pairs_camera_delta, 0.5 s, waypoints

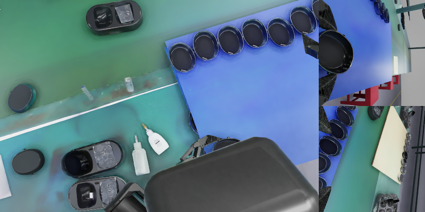R 390 -219 986, -52 -53 67, 77 -63 11, 95. L 203 129 1106, 84 -39 38, 46 88 -10, 78. Camera 1168, 0 -15 -99

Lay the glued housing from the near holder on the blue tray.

L: position x=+4 y=+2 z=+14 rotation rx=+0.5 ry=+0.6 rz=+0.4 grip=-41
